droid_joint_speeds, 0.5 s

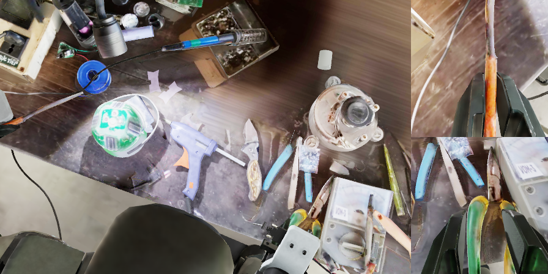R joints 12 -37 44 -27 36 4 -48, 166 -146 38, 78 -9 -62, -11 -99 1, 31. L joints 14 65 8 33 -23 -13 -61, 145 356 35, 39 -38 -84, -70 -71 0, 9. Camera 111 -7 1017, 14 6 -99, 39 -92 0

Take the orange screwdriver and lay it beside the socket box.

[-0.01, 0.06, 0.00, 0.06, -0.01, -0.02, -0.01, 0.61, -0.05, -0.02, -0.04, 0.05, 0.03, -0.01, 0.01, 1.00]
